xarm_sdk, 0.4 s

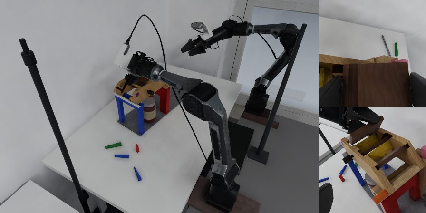R 337 -117 319, 58 74 -34, 69 -67 -28, 88. L 492 80 270, 50 -65 -58, -12 -71 70, 63. Camera -27 787 775, 38 -68 -63, -87 -49 0
right.set_servo_cartesian([337.5, -117.3, 319.0, -140.6, -63.9, 9.4])
right.set_gripper_position(847)
left.set_servo_cartesian([492.4, 79.5, 269.6, 129.6, -25.2, 18.0])
left.set_gripper_position(608)

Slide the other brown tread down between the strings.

right.set_servo_cartesian([337.4, -117.3, 318.8, -140.6, -64.0, 9.4])
right.set_gripper_position(850)
left.set_servo_cartesian([494.6, 91.3, 261.3, 129.6, -25.7, 18.6])
left.set_gripper_position(211)
